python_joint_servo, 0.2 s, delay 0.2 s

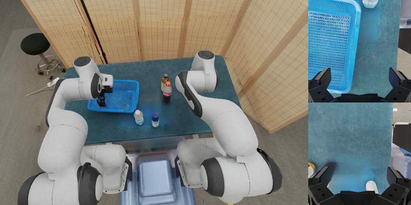R joints 0 -40 -1 -153 1 113 45, 331 -250 298, -1 3 -100, -100 2 1, 85. L joints 1 -41 0 -153 -1 113 45, 336 252 311, 3 -1 -100, -100 -2 -3, 85. Camera -174 -16 1162, 48 -2 -88, -6 -100 -2
right.servo_j([-0.003, -0.694, -0.010, -2.678, 0.019, 1.970, 0.786])
right.gripper.move(0.085)
left.servo_j([0.017, -0.721, -0.004, -2.668, -0.017, 1.973, 0.786])
left.gripper.move(0.085)

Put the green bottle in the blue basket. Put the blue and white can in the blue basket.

right.servo_j([-0.015, -0.589, -0.023, -2.615, 0.004, 2.015, 0.769])
right.gripper.move(0.064)
left.servo_j([-0.014, -0.729, -0.061, -2.691, -0.049, 1.982, 0.725])
